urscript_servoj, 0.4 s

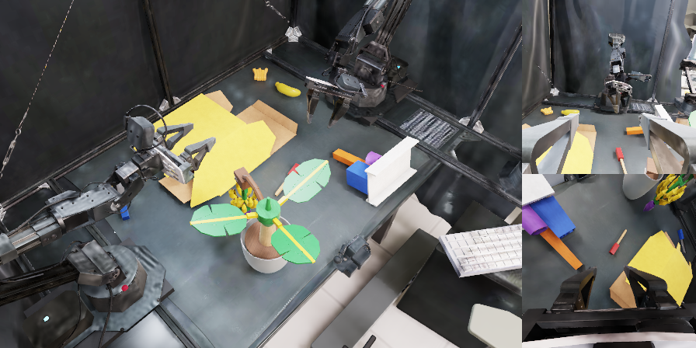R joints 2 -31 56 19 30 -65, -41 -179 136, -18 57 -80, 65 68 34, 53. L joints 3 -56 70 -1 -16 -3, 12 176 305, 4 -100 1, -99 -3 10, 63. Camera -510 512 918, 45 -44 -78, -71 -71 0
servoj([0.0425, -0.5421, 0.9796, 0.3323, 0.5170, -1.1258]) # right
rq_move(40) # right
servoj([0.0599, -0.9697, 1.2275, -0.0156, -0.2777, -0.0599]) # left
rq_move(0) # left

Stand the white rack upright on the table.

servoj([0.0057, -0.3585, 0.9149, 0.4561, 0.6727, -1.4542]) # right
rq_move(45) # right
